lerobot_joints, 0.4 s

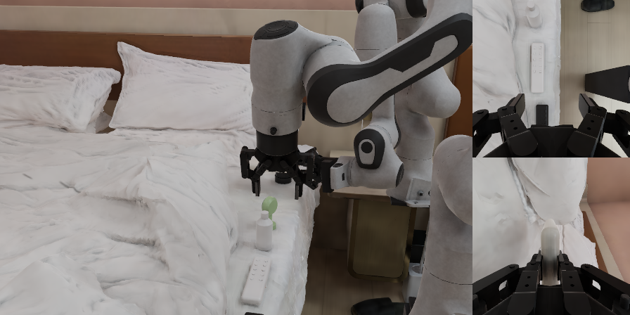R joints 34 16 20 -164 -107 92 46, 370 -208 170, 93 -34 -13, 10 -9 99, 15. L joints -1 -35 12 -152 -9 115 58, 347 354 335, 0 -27 -96, -100 -1 0, 68. Camera 238 1247 734, 20 -92 -34, -98 -21 0
{"right_j1.pos": 34.2, "right_j2.pos": 16.0, "right_j3.pos": 19.5, "right_j4.pos": -164.2, "right_j5.pos": -106.9, "right_j6.pos": 92.5, "right_j7.pos": 45.6, "right_grip.pos": 18, "left_j1.pos": -0.7, "left_j2.pos": -35.0, "left_j3.pos": 12.0, "left_j4.pos": -152.3, "left_j5.pos": -9.3, "left_j6.pos": 115.5, "left_j7.pos": 57.8, "left_grip.pos": 80}

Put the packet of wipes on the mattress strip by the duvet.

{"right_j1.pos": 39.2, "right_j2.pos": 12.6, "right_j3.pos": 14.6, "right_j4.pos": -168.8, "right_j5.pos": -124.1, "right_j6.pos": 98.8, "right_j7.pos": 45.0, "right_grip.pos": 0, "left_j1.pos": -0.7, "left_j2.pos": -35.0, "left_j3.pos": 12.0, "left_j4.pos": -152.3, "left_j5.pos": -9.3, "left_j6.pos": 115.5, "left_j7.pos": 57.8, "left_grip.pos": 80}
